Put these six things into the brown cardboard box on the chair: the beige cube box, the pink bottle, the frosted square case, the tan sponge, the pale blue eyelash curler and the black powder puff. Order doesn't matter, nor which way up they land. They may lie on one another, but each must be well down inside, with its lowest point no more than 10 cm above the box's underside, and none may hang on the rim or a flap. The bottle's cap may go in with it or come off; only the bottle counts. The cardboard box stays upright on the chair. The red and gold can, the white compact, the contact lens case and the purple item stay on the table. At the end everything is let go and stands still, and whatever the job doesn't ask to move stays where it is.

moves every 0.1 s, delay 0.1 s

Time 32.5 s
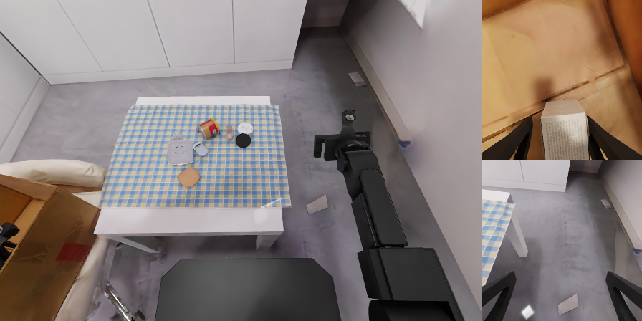C560 R574637345509554584599486499099e579610228 L357666267519594527582500443057e378567212

L497454501
L492436504501502502500
L491424509502502503500
L494421510503501504500
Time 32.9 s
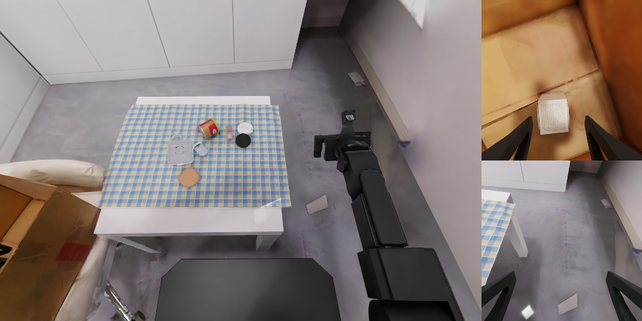C560 R574637345509554584599486499099e579610228 L358649265522594527584496446057e377560201

L501423510503499503500
L512432518503498503540
L522438525503498503540
L539452537503499502529
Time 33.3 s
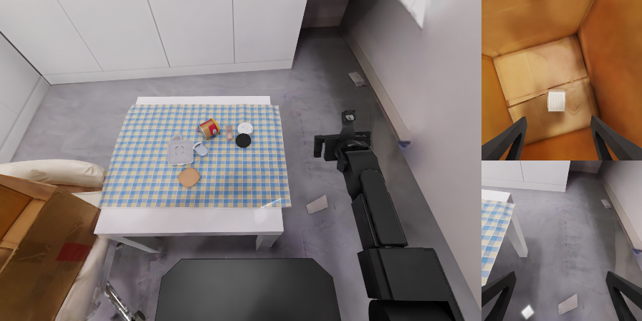C560 R574637345509554584599486499099e579610228 L360623269518593531589498454080e375550191

L548464542503498503509
L560479548504498501500
L565487551505497500500
L568494550504496499500
